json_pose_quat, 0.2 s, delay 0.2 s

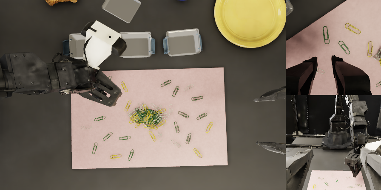R -3 -181 323, -2 100 8, 100 1 2, 62. L 81 113 51, 3 -16 -99, -52 -84 12, 18. Camera 3 -3 862, 7 2 -100, 0 -100 -2
{"right": {"position": [-0.003, -0.181, 0.323], "rotation": [0.520, -0.471, -0.487, -0.521], "gripper": 0.062}, "left": {"position": [0.081, 0.113, 0.051], "rotation": [0.072, 0.959, -0.270, 0.037], "gripper": 0.018}}

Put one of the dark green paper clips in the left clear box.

{"right": {"rotation": [0.520, -0.471, -0.486, -0.521]}, "left": {"position": [0.087, 0.105, 0.047], "rotation": [0.034, 0.972, -0.233, 0.013]}}
